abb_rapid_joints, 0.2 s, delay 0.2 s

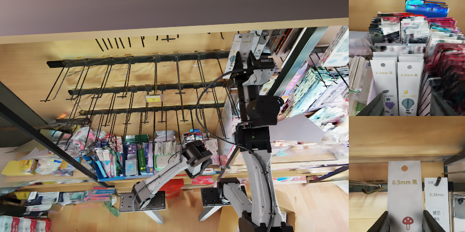R joints -1 51 69 10 -1 0, 279 -192 1070, 88 1 47, 1 -100 0, 33. L joints -58 169 68 53 -48 -42, 325 -98 275, 87 1 -49, 4 -100 4, 43. Camera -159 31 1420, 56 -1 -83, -6 -100 -2
T_ROB_R: MoveAbsJ [-0.8,50.8,69.4,9.7,-1.0,0.2], vmax, fine, tool0;
T_ROB_R: g_MoveTo 32.7;
T_ROB_L: MoveAbsJ [-58.4,169.1,68.3,53.0,-48.4,-42.0], vmax, fine, tool0;
T_ROB_L: g_MoveTo 43.3;

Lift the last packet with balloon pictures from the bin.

T_ROB_R: MoveAbsJ [-0.9,50.8,69.4,9.6,-1.0,0.2], vmax, fine, tool0;
T_ROB_R: g_MoveTo 28.4;
T_ROB_L: MoveAbsJ [-55.4,172.2,73.7,51.0,-45.5,-38.7], vmax, fine, tool0;
T_ROB_L: g_MoveTo 42.3;
